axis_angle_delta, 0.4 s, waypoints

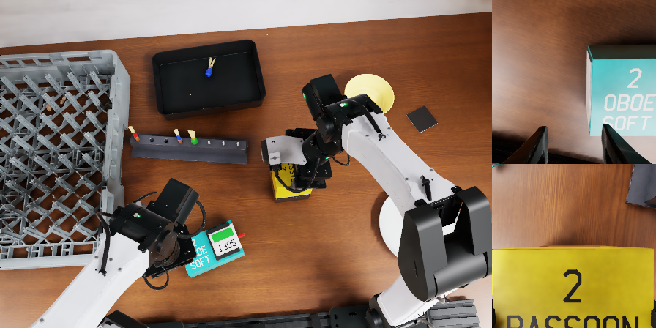R 312 -98 110, -1 39 -92, 100 5 1, 78. L 152 157 92, -1 1 -100, 31 -95 -1, 36. Camera 21 11 915, 36 -2 -93, -8 -100 -1

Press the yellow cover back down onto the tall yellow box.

right position: 0.2 -0.1 -1.6; rotation: 0.67 0.72 0.19 1.9; gripper: 3.7
left position: 0.0 0.0 0.0; gripper: 3.5
